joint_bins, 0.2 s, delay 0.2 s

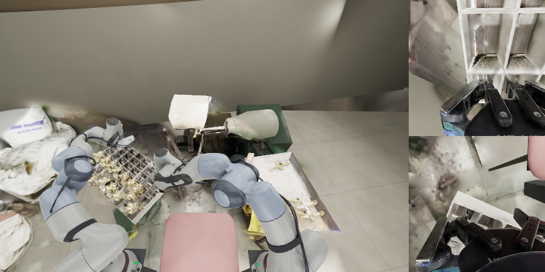R joints 36 56 20 -80 -15 134 -23, 434 215 548, -9 6 -99, -98 17 10, 88. L joints -136 -73 136 -66 71 127 -69, 755 620 540, 14 25 -96, -81 59 3, 24. Camera -77 -28 1672, 64 0 -77, 1 -100 1

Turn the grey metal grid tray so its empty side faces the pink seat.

130 127 126 127 130 130 138 255 128 128 128 128 128 128 128 67
